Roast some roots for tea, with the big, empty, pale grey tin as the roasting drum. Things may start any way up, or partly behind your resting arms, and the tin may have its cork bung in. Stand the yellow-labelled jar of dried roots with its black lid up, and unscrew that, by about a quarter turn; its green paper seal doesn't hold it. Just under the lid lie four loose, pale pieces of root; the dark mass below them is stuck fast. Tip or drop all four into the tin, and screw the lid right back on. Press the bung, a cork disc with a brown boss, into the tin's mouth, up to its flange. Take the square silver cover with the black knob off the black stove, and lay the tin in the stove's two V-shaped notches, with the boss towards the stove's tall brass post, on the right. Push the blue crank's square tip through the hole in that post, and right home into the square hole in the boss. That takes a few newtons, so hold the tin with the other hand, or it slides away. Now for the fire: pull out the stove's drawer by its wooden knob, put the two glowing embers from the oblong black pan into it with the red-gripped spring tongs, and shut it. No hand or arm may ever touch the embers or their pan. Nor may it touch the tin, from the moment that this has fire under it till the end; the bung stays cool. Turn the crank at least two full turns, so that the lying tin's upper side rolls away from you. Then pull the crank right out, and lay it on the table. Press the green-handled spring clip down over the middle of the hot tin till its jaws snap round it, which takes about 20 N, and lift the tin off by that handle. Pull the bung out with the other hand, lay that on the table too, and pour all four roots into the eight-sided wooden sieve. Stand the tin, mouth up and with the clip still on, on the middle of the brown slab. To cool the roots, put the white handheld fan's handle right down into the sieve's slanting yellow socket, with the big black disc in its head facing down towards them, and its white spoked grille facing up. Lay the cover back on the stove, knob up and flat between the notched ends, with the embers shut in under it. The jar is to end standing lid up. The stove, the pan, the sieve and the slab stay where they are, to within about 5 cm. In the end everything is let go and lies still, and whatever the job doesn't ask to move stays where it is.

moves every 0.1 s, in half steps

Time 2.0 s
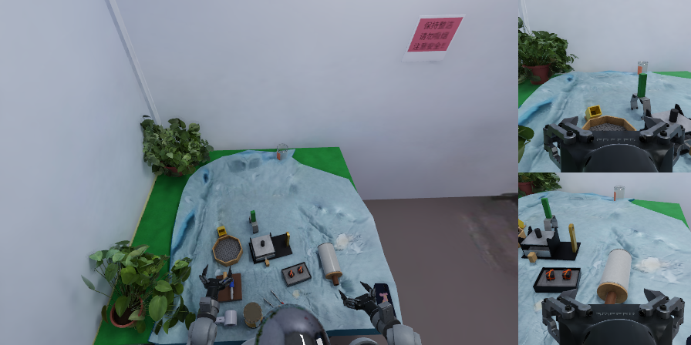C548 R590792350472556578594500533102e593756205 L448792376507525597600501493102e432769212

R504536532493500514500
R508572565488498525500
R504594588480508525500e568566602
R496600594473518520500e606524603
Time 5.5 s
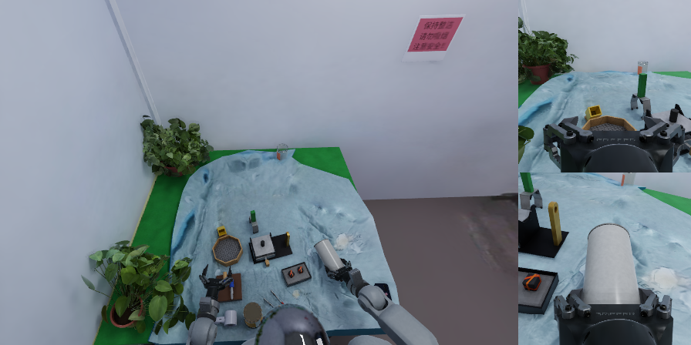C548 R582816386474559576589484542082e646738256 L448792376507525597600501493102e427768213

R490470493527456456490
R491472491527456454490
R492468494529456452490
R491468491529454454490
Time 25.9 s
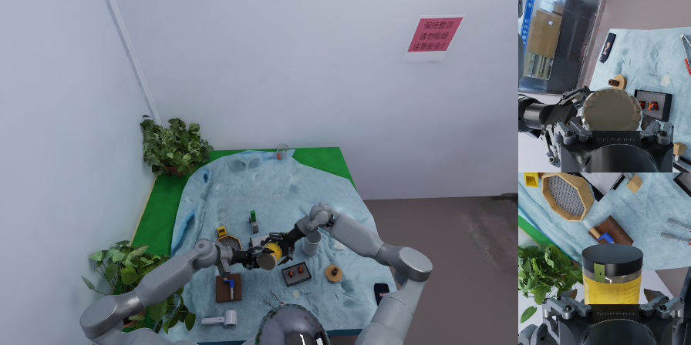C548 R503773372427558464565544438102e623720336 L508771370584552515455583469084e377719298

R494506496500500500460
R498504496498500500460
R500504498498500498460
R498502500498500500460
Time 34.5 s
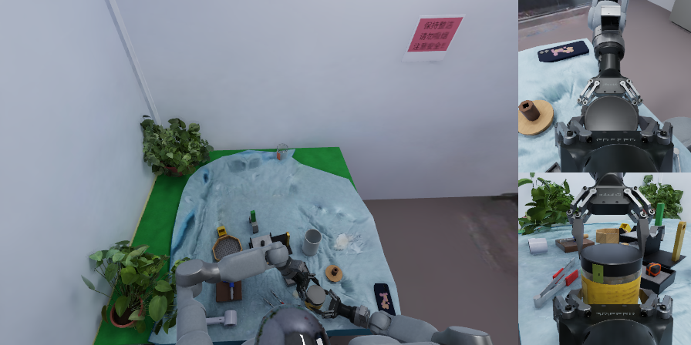C548 R554826346415527544546500589084e650728279 L560812344563571468454500411082e428745338

R502508496 L500502496
R502508496 L500502496
R502506496 L502502496
R502506496 L502502496
R502508496 L500502496
R502508496 L500502496
R502506496 L502502496
R502506496 L502502496
R502508496 L500502496
R502508496 L500502496
R502506496 L502502496
R502506496 L502502496
R502508496 L500502496
R502508496 L500502496
R502506496 L502502496
R502506496 L502502496
R502508496 L500502496
R502508496 L500502496
R502506496 L502502496
R502506498498512498490 L502502498500486500490
R504508500498524498490 L502500498500470500490
R500506496496528498490 L500500494500466500490
R503506492496530500490 L501500492500468500490
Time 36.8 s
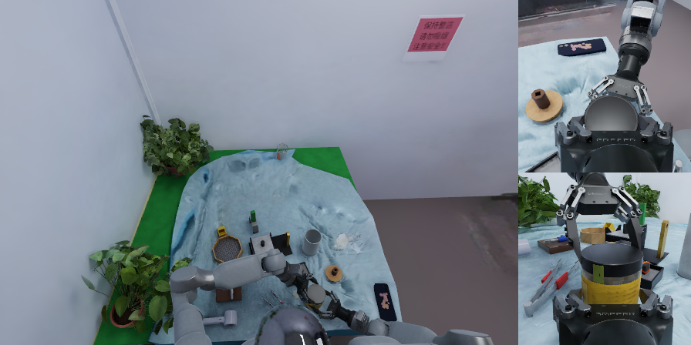C548 R554826348422528556558499581084e651728277 L560812345568571480471501404082e424748334

R503506492496528500490 L501500490498468500490
R501508492496528500490 L499500490498466500490e476520472
R500506494498528500490e496518476 L499498492500466500490e476488496
R501506492498528500490e494524472 L499500492500468500490
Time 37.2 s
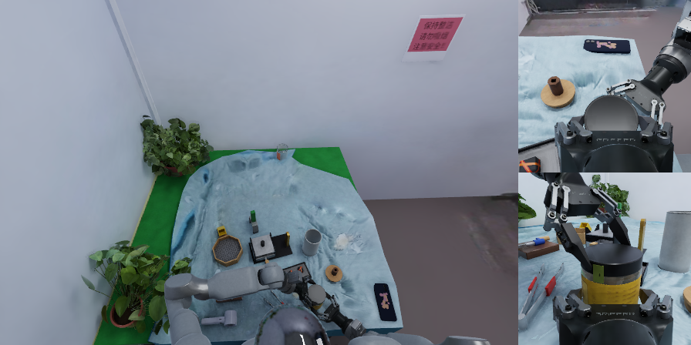C548 R555826348438528573576499565084e650731274 L561812345571570500501500400082e418752329

R502506494496528500490 L499500492500470502490
R502506494496528500490 L499500492500470502490e497484510
R502506494498528500490 L498500494502470500490
R502506496498528500490 L500500494502468500490
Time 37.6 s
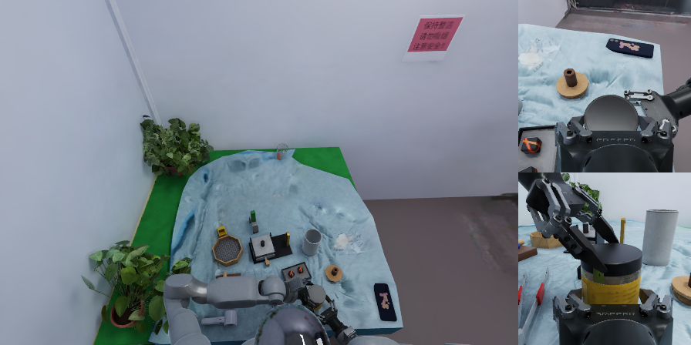C548 R556826348454528584588500548084e648736270 L560812346569570518525500403082e418752328

R504508496498528500490 L500500494500466500490e517528489
R504508496498528500490e480544467 L500500494500468500490
R502508494498516500490e488526471 L501500492500484500490
R504508494498506500490 L503500490
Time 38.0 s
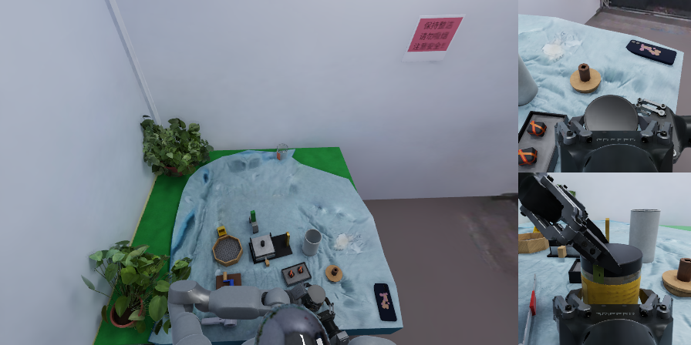C548 R556825349467528590594501534084e645742266 L560812346564570531542501409082e421757326

R504508496 L502502494
R504508496 L502500494
R504508496 L502500494
R504508496 L502502494
R504508496 L502502494
R502508496 L502500494
R502506496 L502500494
R502506496 L502502494
R502506496 L502502494
R502506496 L502500494
R502506496 L502500494
R502506496 L502502494
R502506496 L502502494
R502506496 L502500494
R502506498 L502500494
R502506498 L502500494
R502506496 L502500494
R502506496 L502502494
R502506498 L502500494
R502506498 L502500494
R502506496 L502500494
R502506496 L502500494
R502506498 L502500494
R502506498 L502480496
R502506498 L502460496
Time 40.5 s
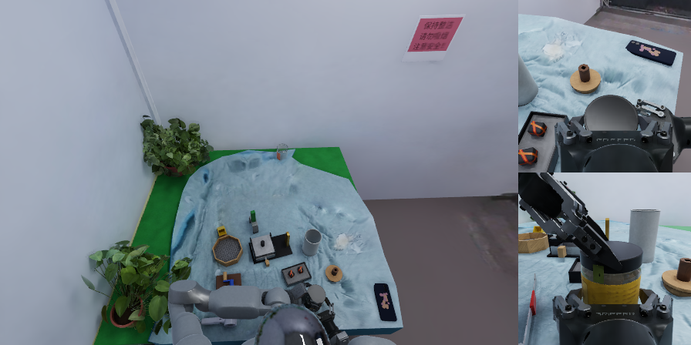C548 R556825348467528590594501534084e645743266 L560811346564571530542501409082e421757326

R504506498 L504428496e507444547
R504506498 L504408498e508424559
R506478500 L503390512
R508448504 L501388508
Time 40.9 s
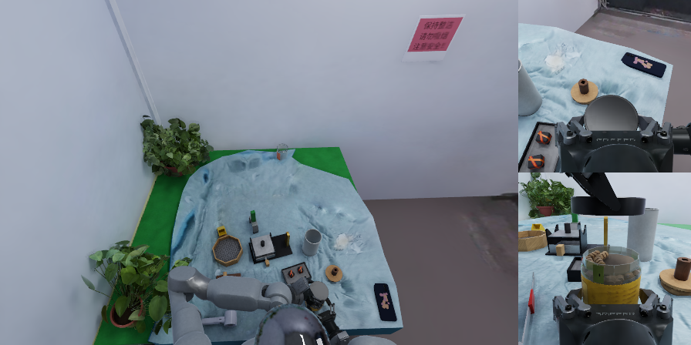C548 R557824348468530590594500534084e646740266 L560792344564572528542499409082e422744336

R518428533506494494490 L503384508e511410549
R526426564513488491490e521438509 L503384508e513404547
R544430593519486485490e519438513 L503428510
R550434603519484485490 L503472510
